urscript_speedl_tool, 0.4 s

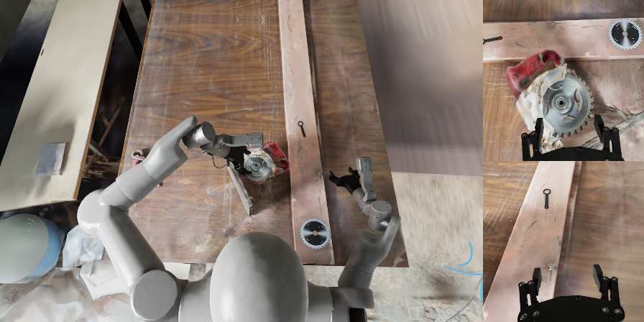R 388 1027 375, -17 59 79, 98 1 20, 71. L 20 931 380, 58 82 2, 3 -1 -100, 71. Camera 1187, 0 92 38, 100 0 0

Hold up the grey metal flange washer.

speedl(in_tool([0.000, 0.000, 0.000, 0.00, 0.00, 0.00]), a=5) # right
rq_move(0) # right
speedl(in_tool([0.001, -0.006, 0.025, 0.01, -0.02, 0.00]), a=5) # left
rq_move(107) # left
